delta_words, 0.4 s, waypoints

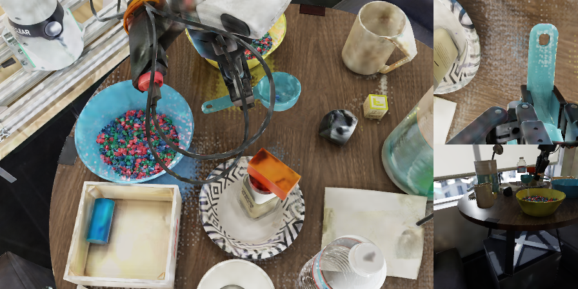R 38 466 312, 25 96 -7, -16 12 98, 21. Camera 567, 0 89 45, 100 0 0

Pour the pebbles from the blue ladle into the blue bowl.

R left 71 up 37 near 8 tipnear 16 ccw 9 tipleft 11 close 21
